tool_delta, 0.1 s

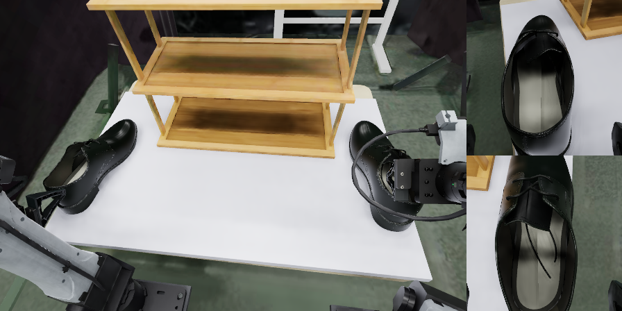R 305 430 283, 2 78 63, 100 1 -4, 97. L -418 448 302, 30 46 84, 94 2 -34, 98. Camera 561, -5 77 63, 100 6 0

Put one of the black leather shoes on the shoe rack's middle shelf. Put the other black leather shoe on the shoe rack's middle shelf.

R500500500500500500501 L502501500500500498501
